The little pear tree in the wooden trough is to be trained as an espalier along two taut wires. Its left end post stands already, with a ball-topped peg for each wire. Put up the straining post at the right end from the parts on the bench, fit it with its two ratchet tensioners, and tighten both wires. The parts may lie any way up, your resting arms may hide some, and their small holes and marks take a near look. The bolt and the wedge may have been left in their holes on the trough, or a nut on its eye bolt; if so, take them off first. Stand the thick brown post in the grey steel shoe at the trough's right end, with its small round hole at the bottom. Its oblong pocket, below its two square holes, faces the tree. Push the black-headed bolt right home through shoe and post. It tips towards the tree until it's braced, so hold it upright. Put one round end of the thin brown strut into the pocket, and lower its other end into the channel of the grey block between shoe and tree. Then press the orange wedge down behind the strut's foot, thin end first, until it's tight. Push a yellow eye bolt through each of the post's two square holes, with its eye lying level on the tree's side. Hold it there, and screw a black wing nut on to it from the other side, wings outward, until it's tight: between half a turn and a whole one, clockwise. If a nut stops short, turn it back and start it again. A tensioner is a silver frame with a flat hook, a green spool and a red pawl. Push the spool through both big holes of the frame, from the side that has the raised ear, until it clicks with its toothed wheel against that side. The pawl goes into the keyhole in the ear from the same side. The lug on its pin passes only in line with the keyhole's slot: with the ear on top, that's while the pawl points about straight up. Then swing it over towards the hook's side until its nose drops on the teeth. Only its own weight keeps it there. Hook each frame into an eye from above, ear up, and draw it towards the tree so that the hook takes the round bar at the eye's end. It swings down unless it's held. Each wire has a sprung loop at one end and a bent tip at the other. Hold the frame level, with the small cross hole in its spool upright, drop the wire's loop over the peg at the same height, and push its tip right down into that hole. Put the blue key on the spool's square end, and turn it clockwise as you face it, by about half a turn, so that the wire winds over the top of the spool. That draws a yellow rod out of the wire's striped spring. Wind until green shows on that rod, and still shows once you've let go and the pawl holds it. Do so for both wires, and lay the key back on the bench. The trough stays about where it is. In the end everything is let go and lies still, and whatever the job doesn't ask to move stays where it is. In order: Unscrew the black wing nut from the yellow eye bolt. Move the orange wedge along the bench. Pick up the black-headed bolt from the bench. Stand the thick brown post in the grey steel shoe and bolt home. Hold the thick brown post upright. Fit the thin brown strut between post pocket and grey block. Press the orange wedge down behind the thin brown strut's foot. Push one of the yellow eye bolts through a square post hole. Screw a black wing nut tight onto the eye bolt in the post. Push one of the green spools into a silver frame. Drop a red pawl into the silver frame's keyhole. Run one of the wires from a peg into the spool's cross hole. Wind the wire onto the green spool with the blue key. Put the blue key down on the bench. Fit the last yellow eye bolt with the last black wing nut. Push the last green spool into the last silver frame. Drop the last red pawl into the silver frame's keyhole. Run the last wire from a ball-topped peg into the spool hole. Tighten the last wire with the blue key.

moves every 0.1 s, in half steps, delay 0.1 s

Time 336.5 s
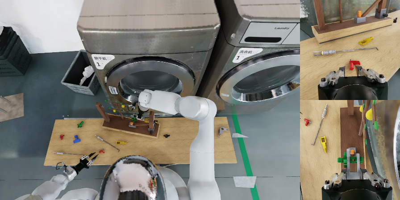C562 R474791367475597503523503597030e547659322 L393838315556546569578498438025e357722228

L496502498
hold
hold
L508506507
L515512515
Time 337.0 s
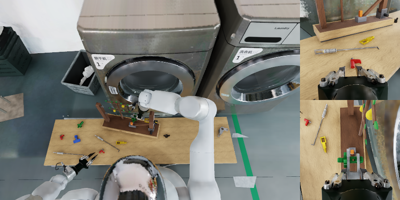C562 R474791367475597503523503597030e547659322 L393839315556546569578497438025e358723228

L521514519
L515512517500502502500
L509510513e513522485
L505506512e515524481
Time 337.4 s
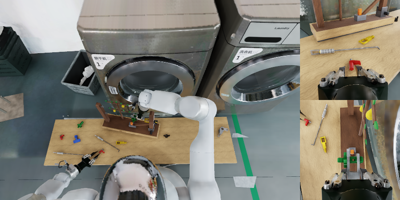C562 R474791367475597503523503597030e547659322 L396842319557547568577497437025e359726228

L505506510
L507506511
L507504509
L505504508
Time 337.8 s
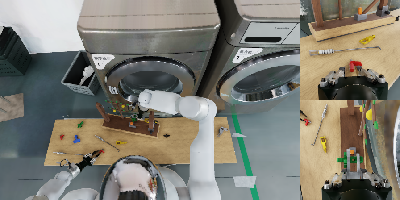C562 R474791367475597503523503597030e547659322 L398843320557546568578497437025e361730226

L505506508e513520491
L504504506500502500475e513518489
L500500504500500498475
L496500502500500500486
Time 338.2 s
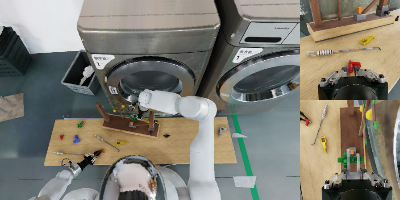C562 R474791367475597503523503597030e547659322 L399843321557546568577497437012e363732225

L500500500500500500488
L500500500500500500488
L500500500500500500488
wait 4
L506482494498498498490
L511466491496498494490
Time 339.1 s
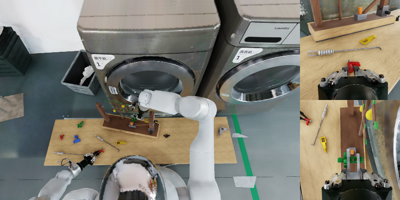C562 R474791367475597503523503597030e547659322 L399843321557547568578496437012e362731224

L527464484495498486490
L540470479491496479490
L552478471486494473490e506502470
L556478478484492469490e512510469
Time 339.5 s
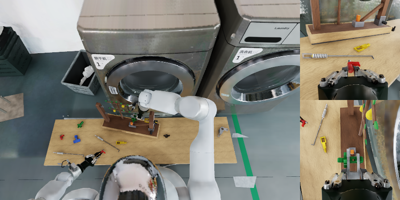C562 R474791367475597503523503597030e547659322 L405837316561543566578480441012e361727222

L559472490484490467490
L558470496484492467490
L558464504486492467490
L560464506484492467490
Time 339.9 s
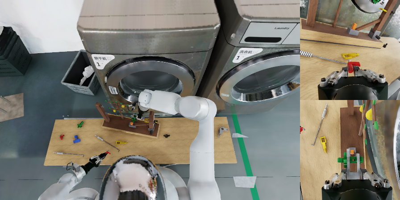C562 R474791367475597503523503597030e547659322 L416831315566536566574455451012e362728218

L561458514484492467490
L561452520486492467490
L561448524486492467490
L558446528484492467490
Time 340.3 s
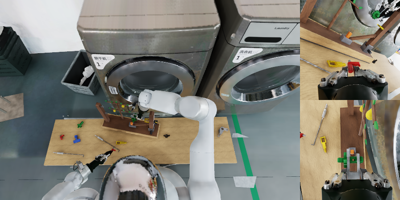C562 R474791367475597503523503597030e547659322 L428822319569528567564432463012e363730217

L560442536484492467490e513516491
L559438544486492467490e515520491
L557432548486490467490
L557432552486490467490
